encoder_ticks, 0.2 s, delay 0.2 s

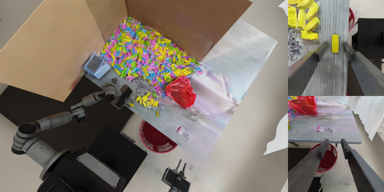R joints 65 -69 -68 -139 28 65 2, 317 -407 116, 79 -1 -61, 1 -100 3, 31. L joints -118 -98 122 -87 -29 100 48, 441 117 21, -2 -41 -91, -100 0 2, 37. Camera 391 -46 1232, 13 9 -99, 57 -82 0
2786,1268,1272,466,2366,2785,2071,31,709,936,3441,1054,1717,3186,2590,37

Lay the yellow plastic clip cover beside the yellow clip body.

2786,1268,1272,466,2366,2785,2071,30,716,934,3443,1054,1725,3176,2595,35
